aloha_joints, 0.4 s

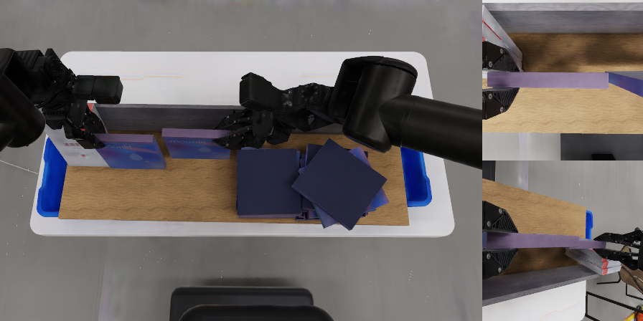R joints 72 -141 -64 -106 -76 17 26, 439 54 308, 2 75 -66, 100 0 3, 19. L joints -97 65 -98 -102 12 36 -84, 444 331 262, -12 -10 -99, -99 0 12, 18. Camera 165 3 1002, 30 1 -95, 2 -100 0
[-1.691, 1.135, -1.709, -1.775, 0.202, 0.621, -1.474, 0.18, 1.254, -2.453, -1.123, -1.848, -1.330, 0.293, 0.458, 0.18]

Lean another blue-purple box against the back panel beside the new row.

[-1.691, 1.135, -1.709, -1.775, 0.202, 0.621, -1.474, 0.00, 1.291, -2.529, -1.119, -1.750, -1.367, 0.318, 0.502, 0.00]
